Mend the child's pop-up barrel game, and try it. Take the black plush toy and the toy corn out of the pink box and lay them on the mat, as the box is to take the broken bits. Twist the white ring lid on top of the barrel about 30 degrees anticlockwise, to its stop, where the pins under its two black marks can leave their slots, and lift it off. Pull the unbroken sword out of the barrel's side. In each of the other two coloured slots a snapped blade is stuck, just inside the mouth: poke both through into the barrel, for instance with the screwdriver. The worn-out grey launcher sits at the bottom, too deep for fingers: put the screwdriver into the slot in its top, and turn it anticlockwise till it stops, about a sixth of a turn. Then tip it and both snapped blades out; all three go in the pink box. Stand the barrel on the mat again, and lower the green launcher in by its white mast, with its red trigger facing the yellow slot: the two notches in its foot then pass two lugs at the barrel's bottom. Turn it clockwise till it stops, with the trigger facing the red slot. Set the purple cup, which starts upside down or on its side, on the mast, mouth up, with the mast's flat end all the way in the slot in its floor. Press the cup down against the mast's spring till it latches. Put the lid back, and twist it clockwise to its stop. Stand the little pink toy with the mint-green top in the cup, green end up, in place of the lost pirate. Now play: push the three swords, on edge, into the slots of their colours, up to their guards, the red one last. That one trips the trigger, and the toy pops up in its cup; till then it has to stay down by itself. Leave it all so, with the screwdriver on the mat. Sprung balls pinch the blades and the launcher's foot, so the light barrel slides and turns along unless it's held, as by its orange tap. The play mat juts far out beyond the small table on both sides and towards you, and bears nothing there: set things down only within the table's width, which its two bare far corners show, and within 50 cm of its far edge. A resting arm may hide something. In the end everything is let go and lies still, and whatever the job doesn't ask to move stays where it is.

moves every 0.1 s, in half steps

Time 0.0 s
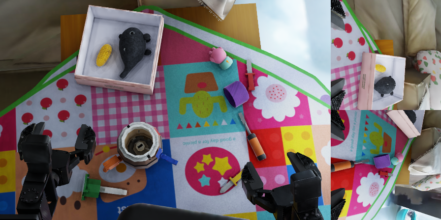C577 R552756287481560578597501523082e575683159 L438752306505557582600500494082e436705172

R487502485492508508500 L515506523496504500500
R474504471483514515500 L530512546492508498500
R466500468481516519494e496492494 L539504564490514495500e455534592
R468500470481516517494e508494496 L541500566486518495500e444532609
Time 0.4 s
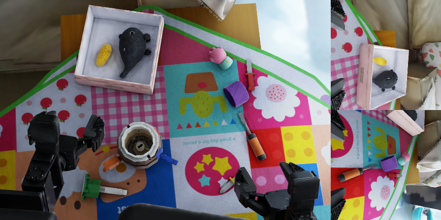C577 R548757282482565574598512513082e573682158 L444755312510562578599497489082e433709181

R473500475485510511495 L529496558488518497500
R473500477485512513494 L531494560488516497500
R473502475483514515500e492500498 L535500562484518497500
R473500479485514513500e506500502 L535494564488518495500
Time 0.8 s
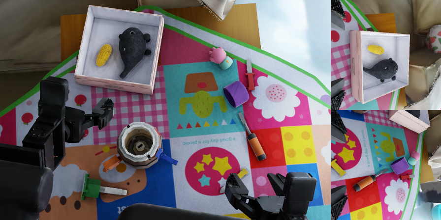C577 R542758276482573566597524500075e570682158 L451756325523571567597492476082e426713205

R475500481487512511495 L533494564488516495500
R469500480485512515500 L537502562484518497500
R473500483485512515500e488506503 L537498564486518497500e472476613
R477500487485514513495e498508506 L533500566486518497500e472466609
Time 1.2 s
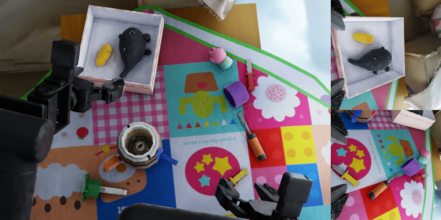C577 R535758271480578559593534488071e567683158 L459757336533576555593485465082e423710227

R477502483485516513500 L533506564484518497500
R477502485487514513500 L529504556488516497500
R475504485485512513500e508510508 L529514554488516497500
R471508482481514515500e511514513 L531526554486516497500
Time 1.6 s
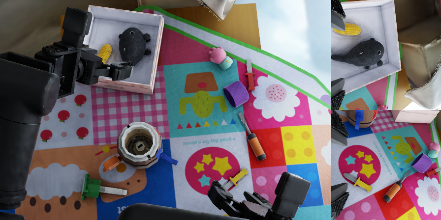C577 R531759268478582553588540476068e566684158 L465759345541580544588479457082e421703244

R477506489485512511500 L523522549490512497500
R471506486483514513494 L520522537496506500500
R459506482479518519494e503514510 L515530527e508478532
R457508484477520521491e507516514 L511520513e499486518
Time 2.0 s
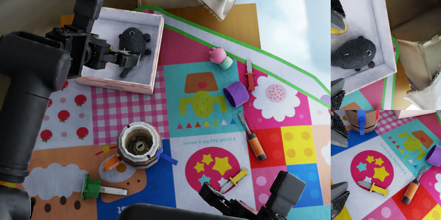C577 R524760265474586545580545460064e566687161 L470765353544581538585476454082e424697255

R457510484477520521494 L500504504
R455508488479520521493 L494498502
R453508487477520523495e503516514
R452508489477520521494e507518518
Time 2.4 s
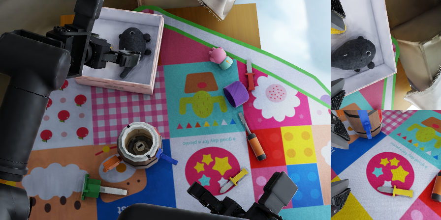C577 R514761261465588533562548438056e565691163 L470766354544582538585476454082e423696256

R454510492477520519495
R448508491477518523494
R450508495477520523495e501520520
R452510497477520521494e507522522
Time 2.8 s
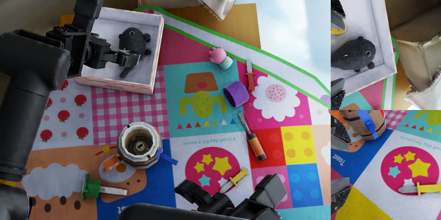C577 R504763260455586524544544422049e564694167 L470765354544581538585476453082e423696256

R450510497477518521495
R450510499477520521494 Le492492506
R450510503477520521495e501522526 Le490492505
R448510503477520521494e504524530
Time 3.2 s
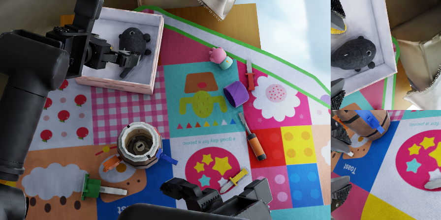C577 R494765260445582517525535410043e562698171 L470766353544582538585476453082e422696256

R450510505477518519495
R448510507477518521494
R447510511477520521495e500524534
R449510513477520521494e504526536
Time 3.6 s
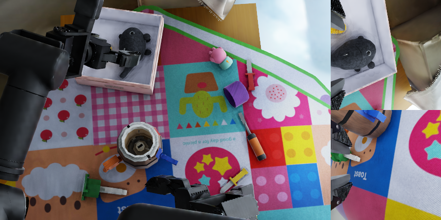C577 R484766261435575512507521402037e561703177 L470766354544581538585476453082e422695256

R451510511479518519495
R470508508487510511500
R474506507489508509495e509514524
R475506511487510509500e515516527
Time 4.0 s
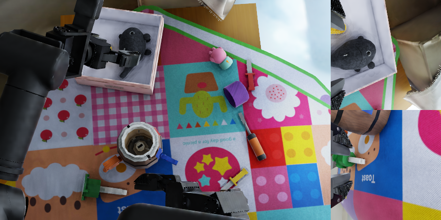C577 R477768263429570510496510401032e561706181 L470766354544581538585476453082e422695256

R476506509490508507500
R480504507494506508500
R484502505494506506500e517510521
R488504507494506504500e527512525
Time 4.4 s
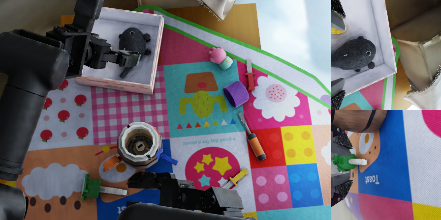C577 R473769264426567510491504401030e562707185 L470766354544581538585476453082e422695256

R486502505496504504500 Le492492506
R484502503494504506500 Le492492506
R488504503494504506500e519508521
R496502506e523508521
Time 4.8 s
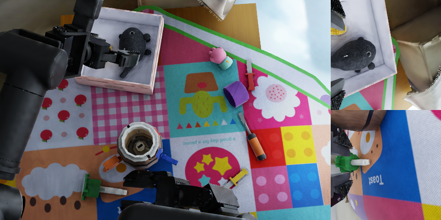C577 R470768265423564509487499401030e564709188 L469766354543582538585477453082e421695256

hold
hold
hold
hold
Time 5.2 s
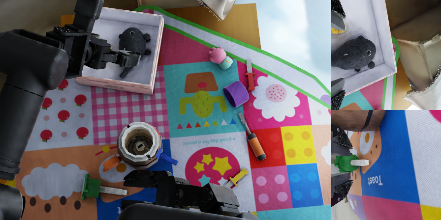C577 R471769265424564509488500401030e565709189 L470766353544581538585476453082e421695256

hold
hold
R486514505 L509520513500502500500
R476526509 L519536521
R480520505 L519528513
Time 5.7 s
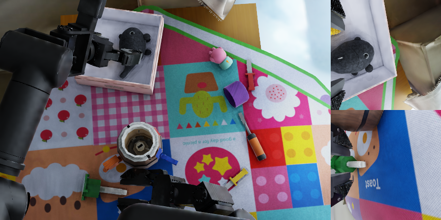C577 R468772266424564509488500401030e564710191 L471770356544582538585476453082e423694259

R482516501500502500500e522510531 L518522509
R480516501e528512538 L515522513500502500500
R482518499 L518522509
R484512499 L516516509
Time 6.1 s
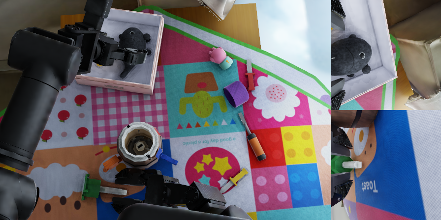C577 R465775267424564510486500401030e566712197 L473774358544582537585476452082e427693261

R488510499e516506529 L512514507
R488508499e524508535 L512512505
R494510502 L512510505
R490508499 L512510505e507488514
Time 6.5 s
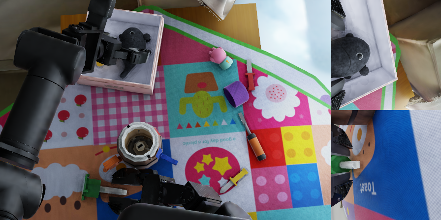C577 R463777267424564510486500401030e569713201 L475777359544582537585476452082e429692263

R490508499 L512510505e505488514
R492504500e517504527 L504508502
Re524504531 L500504502
R502502500502498498470 L506500500500502500460
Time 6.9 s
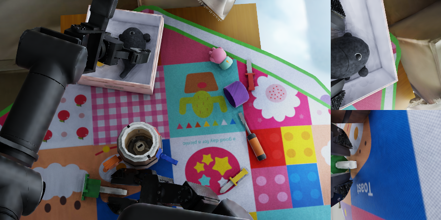C577 R462778267424565510486500401030e571713205 L475778360544582537585476452082e430691264

R496496500500498500470 L508498500500502500460
R498498498500500500479 L506500500500500500460
R500498500500500500488e507500510 L504502498500500500460
R498500500500500500488e509500511 L504502498500500498460
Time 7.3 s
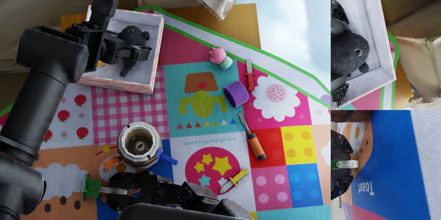C577 R462778267424564510487500401014e572714206 L476778360544582538584476452067e430690264

R498500500500498500488 L502502498498500500460
hold
hold
hold
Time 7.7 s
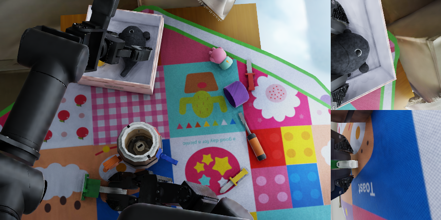C577 R461777267424564510487500401014e572714207 L476778360544582537585476452067e431690265

hold
hold
hold
hold
R508472498502498498490 L500472498
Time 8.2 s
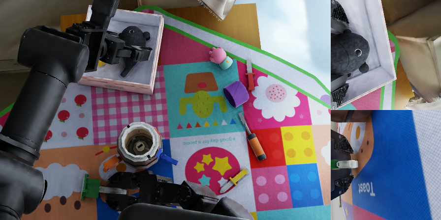C577 R462777267425565510488500401014e573713207 L476777360544582536585476452067e430690265

R514446497506496498490 L500442500
R533444490514488497490 L495422510504498498490
R553460479518482493490 L489420513504494498490
R549478481514486493490 L491438510502494498490
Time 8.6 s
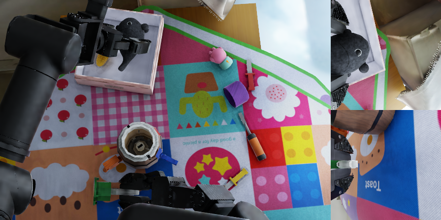C577 R469769266427567510495509401014e581711207 L476766360543582537585476453067e426689264

R545478480516484495490 L476450501502484500490
R557478477520478493490 L458450496502472500490
R547486484514484493490 L464462496502476498490
R535486490512486495490 L469478474502480498490
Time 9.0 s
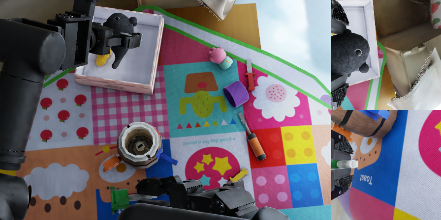C577 R480766263429570509509522403014e594706208 L469756359536582544592478467067e423694258

R539484490514484493490 L467484450500480500490e477540441
R547488488517484491490 L463488436500478498490e476542431
R523490491510490497490 L472492464500486498490
R523492491510490495490 L476500461500488498490
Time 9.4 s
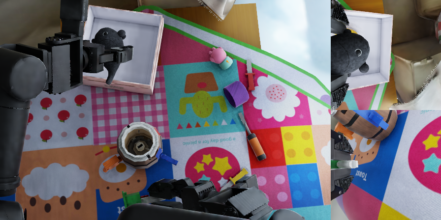C577 R487765262432573510518529406014e601702209 L464755350531582547595477478067e421700249

R532490494515486491490 L471498448502484500490
R540488494515484491490 L472504432500482500490e482532423
R522490493508490496490 L484502457500488498490e473512450
R522492499510490495490e516486497 L478506459500488500490
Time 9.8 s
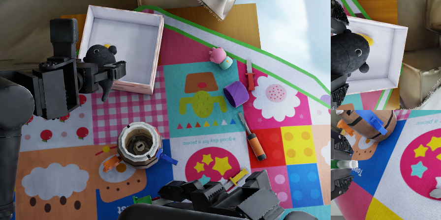C577 R494763260435576510529537412014e608697211 L459755339525582551597478488067e418706236

R530492502515488491490e520480499 L471508446502484502490
R538492504517486489490 L472516432500482500490
R522492501510490493490 L482510455500488498490e483508445
R520492501510490493490 L482516459500486498490e485506443
